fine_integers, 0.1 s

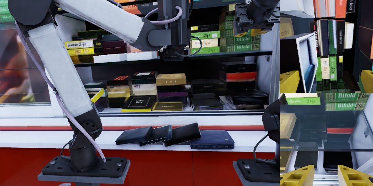R 233 -211 284, 86 0 -50, 0 -100 0, 28. L 276 4 281, 100 8 1, 0 -4 100, 75. Camera -409 8 257, 96 17 -21, 15 -99 -8
23268,-21098,28411,-27216,86,-15673,2785,27584,403,28142,11951,12460,12971,7538

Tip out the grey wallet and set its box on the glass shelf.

23264,-21093,28398,-27216,83,-15666,2848,30309,-399,27804,11941,12339,12692,7612
